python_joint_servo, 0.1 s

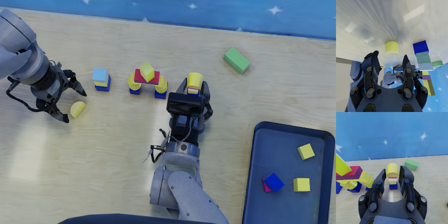R joints -78 -91 48 -70 -73 42 -18, 489 -25 90, 99 -4 -9, -4 -100 0, 36. L joints -7 -58 52 -62 -103 41 -38, 412 249 53, -21 -37 -91, 87 -50 0, 60. Camera 197 -4 1020, 23 3 -97, 14 -99 0
right.servo_j([-1.358, -1.595, 0.833, -1.214, -1.281, 0.734, -0.307])
right.gripper.move(0.036)
left.servo_j([-0.122, -1.012, 0.910, -1.086, -1.801, 0.709, -0.665])
left.gripper.move(0.060)

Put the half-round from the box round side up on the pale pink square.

right.servo_j([-1.357, -1.606, 0.843, -1.181, -1.268, 0.719, -0.336])
right.gripper.move(0.019)
left.gripper.move(0.061)
